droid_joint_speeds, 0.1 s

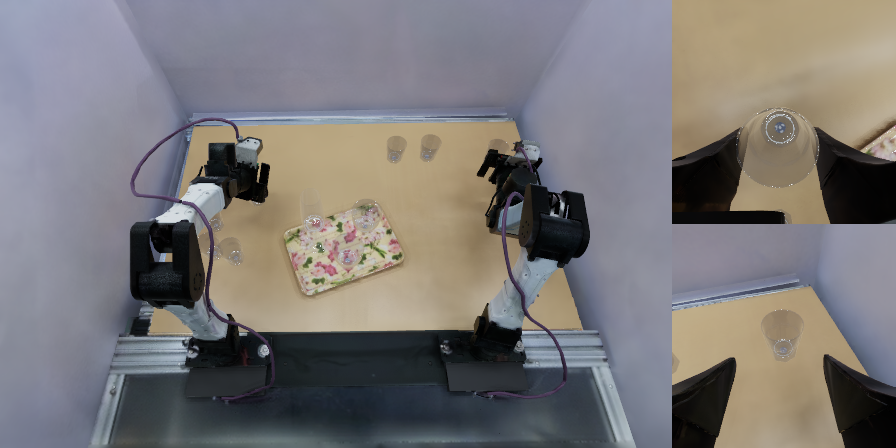R joints -15 113 44 68 0 0, 493 -437 121, 97 -26 -4, -26 -97 0, 83. L joints -2 94 61 -13 11 12, 419 266 105, 66 -21 -72, -30 -95 0, 62. Camera -160 35 948, 48 1 -88, -1 -100 -1

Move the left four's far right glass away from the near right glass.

[0.00, 0.00, 0.00, 0.00, 0.00, 0.00, 0.00, -0.02, 0.30, -0.18, 0.52, 0.02, 0.00, 0.75]
